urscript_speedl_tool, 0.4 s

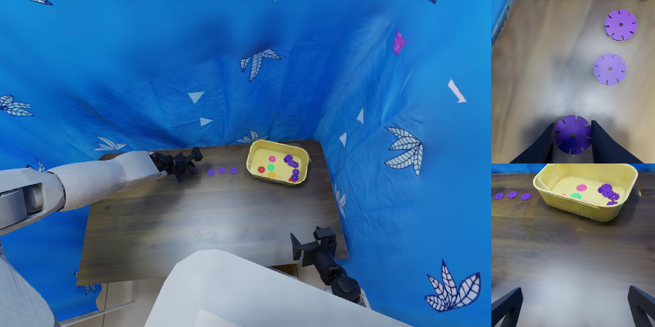R 196 806 98, -26 57 78, 96 11 24, 88. L -211 938 372, 42 87 27, 47 5 -88, 30. Base. Head 20 66. Camera 968, 0 92 39, 100 0 0

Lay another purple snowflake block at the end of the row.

speedl(in_tool([0.000, 0.000, 0.000, 0.00, 0.00, 0.00]), a=5) # right
rq_move(0) # right
speedl(in_tool([0.005, 0.027, 0.033, -0.04, 0.04, -0.01]), a=5) # left
rq_move(119) # left
set_base([0.000, 0.000, 0.000])
set_head([0.00, 0.00])
